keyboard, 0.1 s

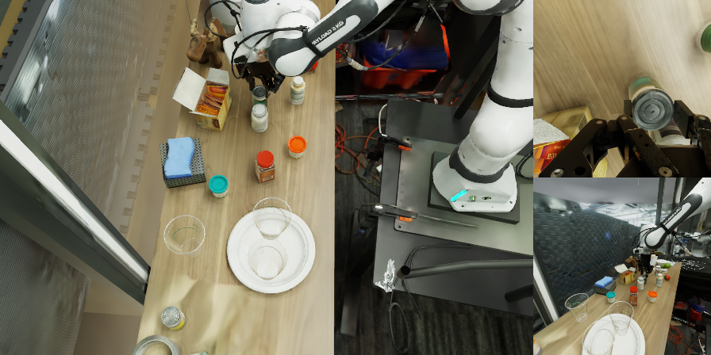R -16 1027 766, -1 100 1, 88 1 -48, 43. Camera 1105, 0 90 43, 100 0 0

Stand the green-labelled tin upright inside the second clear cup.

> r20 x18
